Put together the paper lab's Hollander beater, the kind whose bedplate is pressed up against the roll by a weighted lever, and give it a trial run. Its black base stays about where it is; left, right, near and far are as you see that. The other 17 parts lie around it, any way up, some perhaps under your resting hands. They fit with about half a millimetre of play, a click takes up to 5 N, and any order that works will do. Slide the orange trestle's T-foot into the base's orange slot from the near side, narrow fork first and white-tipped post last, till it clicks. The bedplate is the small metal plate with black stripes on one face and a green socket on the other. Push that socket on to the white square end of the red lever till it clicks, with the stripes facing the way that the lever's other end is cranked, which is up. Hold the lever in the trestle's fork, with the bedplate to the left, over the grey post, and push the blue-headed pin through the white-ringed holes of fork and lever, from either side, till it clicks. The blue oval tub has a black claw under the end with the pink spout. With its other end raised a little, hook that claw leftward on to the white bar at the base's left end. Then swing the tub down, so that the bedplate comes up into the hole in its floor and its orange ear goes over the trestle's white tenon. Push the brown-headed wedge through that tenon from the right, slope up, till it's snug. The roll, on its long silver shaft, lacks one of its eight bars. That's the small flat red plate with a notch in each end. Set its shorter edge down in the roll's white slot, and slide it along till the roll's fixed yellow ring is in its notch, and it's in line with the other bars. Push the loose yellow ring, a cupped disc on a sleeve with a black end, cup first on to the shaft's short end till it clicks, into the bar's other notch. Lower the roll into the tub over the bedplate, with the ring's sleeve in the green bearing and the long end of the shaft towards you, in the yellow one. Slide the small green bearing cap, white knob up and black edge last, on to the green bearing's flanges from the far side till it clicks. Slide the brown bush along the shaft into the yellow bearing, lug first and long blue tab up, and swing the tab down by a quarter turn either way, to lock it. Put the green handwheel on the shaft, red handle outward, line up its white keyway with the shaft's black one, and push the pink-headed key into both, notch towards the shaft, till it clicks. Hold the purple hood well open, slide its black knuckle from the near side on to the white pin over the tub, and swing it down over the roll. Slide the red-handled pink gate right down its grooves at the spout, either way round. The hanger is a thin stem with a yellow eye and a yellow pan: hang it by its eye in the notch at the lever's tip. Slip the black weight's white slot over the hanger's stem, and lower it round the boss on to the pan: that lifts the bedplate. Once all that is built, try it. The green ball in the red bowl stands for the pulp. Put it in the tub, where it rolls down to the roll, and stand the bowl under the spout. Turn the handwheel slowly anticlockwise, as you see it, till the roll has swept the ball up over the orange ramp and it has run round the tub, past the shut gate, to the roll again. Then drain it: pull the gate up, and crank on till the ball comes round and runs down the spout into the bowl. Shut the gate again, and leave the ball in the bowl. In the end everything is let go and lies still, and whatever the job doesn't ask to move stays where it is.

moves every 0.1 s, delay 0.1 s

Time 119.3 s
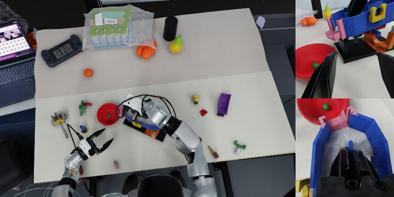C569 R484730323452585523544500590005e534688283 L461730299576504565565500424048e430704233

R495503503
R495502504
R496501503
R498500502
hold
